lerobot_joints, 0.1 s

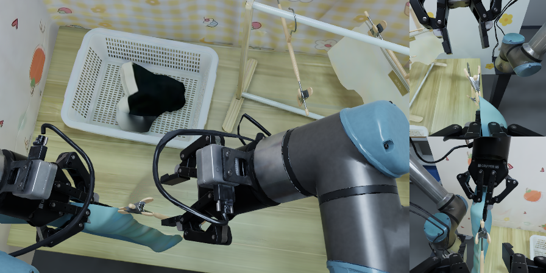R joints 102 -113 97 -73 -45 92, 234 100 577, -16 69 -71, 98 18 -5, 52. L joints 79 -129 111 -78 -129 -102, 214 200 531, -4 -64 -77, -100 5 2, 6. Camera 124 40 1255, 29 4 -96, 12 -99 0
{"right_j1.pos": 102.0, "right_j2.pos": -112.9, "right_j3.pos": 97.4, "right_j4.pos": -73.0, "right_j5.pos": -45.0, "right_j6.pos": 92.0, "right_grip.pos": 59, "left_j1.pos": 78.7, "left_j2.pos": -129.2, "left_j3.pos": 110.6, "left_j4.pos": -77.8, "left_j5.pos": -129.1, "left_j6.pos": -101.5, "left_grip.pos": 7}

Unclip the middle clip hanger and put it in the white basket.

{"right_j1.pos": 102.5, "right_j2.pos": -113.0, "right_j3.pos": 97.1, "right_j4.pos": -73.7, "right_j5.pos": -44.7, "right_j6.pos": 93.1, "right_grip.pos": 60, "left_j1.pos": 78.7, "left_j2.pos": -129.2, "left_j3.pos": 110.6, "left_j4.pos": -77.8, "left_j5.pos": -129.1, "left_j6.pos": -101.5, "left_grip.pos": 0}
